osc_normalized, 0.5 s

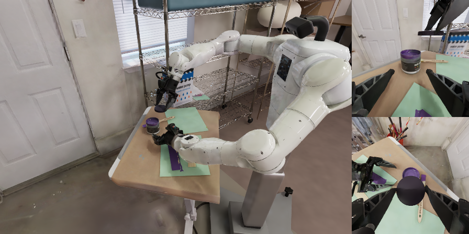R 589 -102 137, 35 36 -87, 72 -69 0, 70. L 572 1 44, 67 -70 -24, -72 -69 1, 84. Camera 386 803 666, 11 -83 -54, -99 -13 0

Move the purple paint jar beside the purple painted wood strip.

[0.100, 0.100, -0.093, 0.002, -0.001, 0.000, -0.29, 0.139, -0.153, -0.024, 0.001, 0.001, -0.002, -1.00]
